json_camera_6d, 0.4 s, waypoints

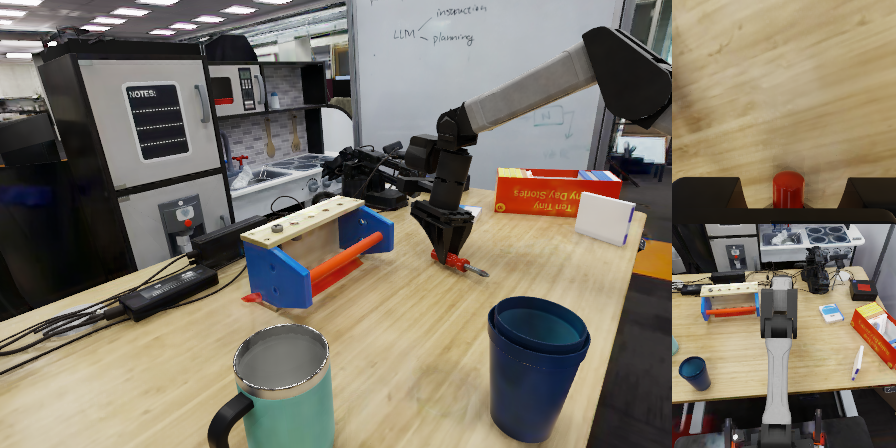R 215 65 702, -15 93 33, 87 -4 49, 21. Camera 342, -5 -93 -36
{"arm": {"position": [0.215, 0.065, 0.702], "rotation": [-0.468, -0.359, 0.808, 0.872, -0.036, 0.489], "gripper": 0.021}}

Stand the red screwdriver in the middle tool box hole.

{"arm": {"position": [0.210, 0.037, 0.698], "rotation": [-0.477, -0.397, 0.784, 0.861, -0.032, 0.508], "gripper": 0.000}}
